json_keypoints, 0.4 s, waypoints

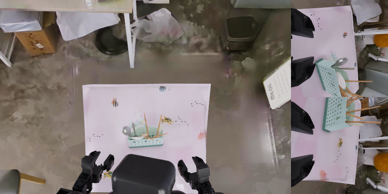R 258 -199 137, 79 22 -57, 24 -97 -4, 51. L 281 210 159, 76 -25 -60, -27 -96 6, 49. Camera 0 -6 1359, 44 1 -90, 0 -100 -1
{"right": {"points": [163.6, -225.6, 206.0, 249.5, -164.3, 138.7, 266.8, -233.4, 135.6]}, "left": {"points": [189.3, 239.6, 230.7, 271.5, 176.8, 161.0, 289.7, 242.8, 156.7]}}

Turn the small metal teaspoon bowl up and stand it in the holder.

{"right": {"points": [175.8, -185.3, 237.8, 256.5, -108.2, 187.0, 281.8, -152.3, 185.7]}, "left": {"points": [285.7, 240.8, 304.1, 338.3, 153.7, 237.9, 361.4, 181.4, 230.0]}}
